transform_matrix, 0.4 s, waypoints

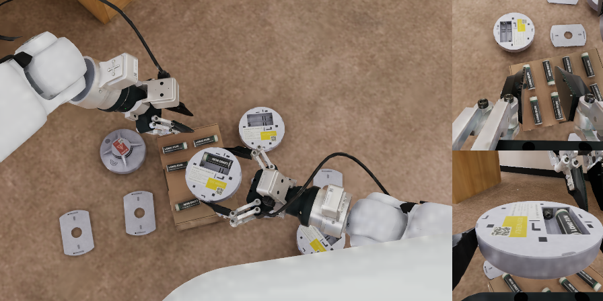R 365 23 216, 49 85 -17, 87 -50 1, 97. L 470 47 205, -10 -59 -80, -99 15 1, 31. Camera 102 37 1192, 30 -5 -95, -16 -99 0
right matrix: 0.080 0.866 0.494 0.365 0.156 -0.500 0.852 0.023 0.985 0.009 -0.175 0.216; gripper: 0.097
left matrix: -0.118 -0.988 -0.101 0.470 -0.793 0.155 -0.589 0.047 0.597 0.010 -0.802 0.205; gripper: 0.031

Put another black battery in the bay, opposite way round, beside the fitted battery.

right matrix: 0.081 0.866 0.494 0.365 0.155 -0.500 0.852 0.023 0.985 0.008 -0.175 0.216; gripper: 0.056
left matrix: -0.001 -1.000 -0.003 0.471 -0.818 0.002 -0.576 0.056 0.576 0.002 -0.818 0.155
